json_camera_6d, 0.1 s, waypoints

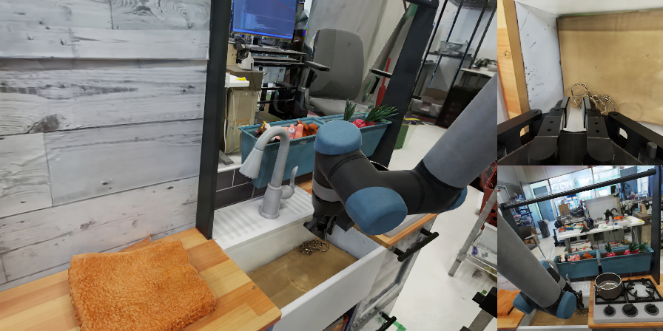R 182 154 732, 10 70 70, -78 49 -38, 17. Camera 509, 14 -89 -43
{"arm": {"position": [0.182, 0.154, 0.732], "rotation": [0.614, 0.512, -0.601, -0.782, 0.495, -0.378], "gripper": 0.017}}

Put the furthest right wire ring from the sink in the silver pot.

{"arm": {"position": [0.184, 0.167, 0.746], "rotation": [0.615, 0.513, -0.599, -0.781, 0.502, -0.372], "gripper": 0.017}}
